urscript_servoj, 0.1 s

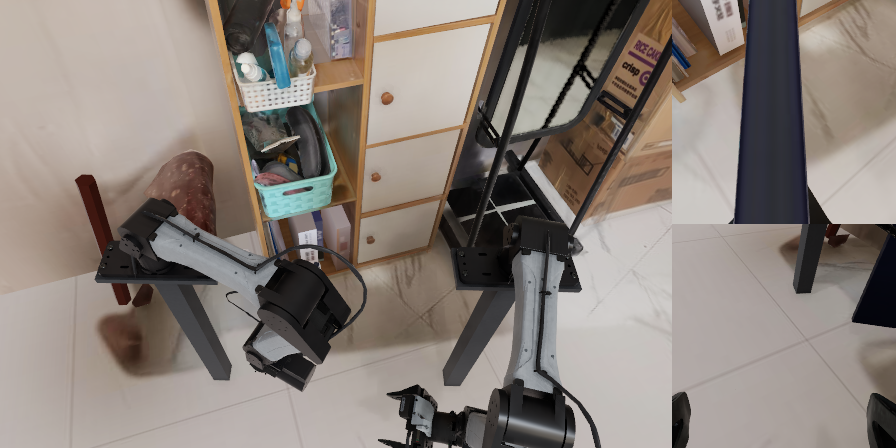R joints 168 190 74 21 68 90, -173 -113 194, 23 90 -37, 97 -21 9, 88. L joints -117 180 57 27 -48 -103, 30 92 198, 69 -27 -67, -31 -95 6, 12. Camera -440 -9 1206, 61 1 -80, 2 -100 0
servoj([2.9269, 3.3209, 1.2852, 0.3655, 1.1818, 1.5752]) # right
rq_move(26) # right
servoj([-2.0398, 3.1477, 1.0005, 0.4729, -0.8348, -1.7923]) # left
rq_move(224) # left

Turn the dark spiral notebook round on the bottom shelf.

rq_move(23) # right
servoj([-2.1597, 3.1243, 0.9279, 0.5691, -0.8501, -1.6087]) # left
rq_move(255) # left
